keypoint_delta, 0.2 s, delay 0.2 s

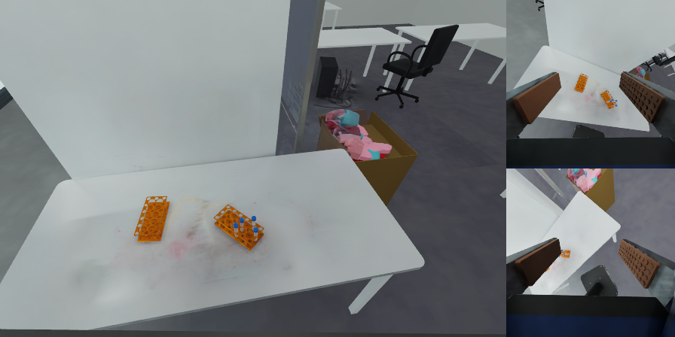R 502 261 228, -1 82 57, 79 36 -50, 75. L -525 263 313, 1 62 78, 87 -39 30, 75. Base. Camera 972, 0 68 73, 100 0 0

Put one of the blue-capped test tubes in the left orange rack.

R500500500500500500500500500 B517494496
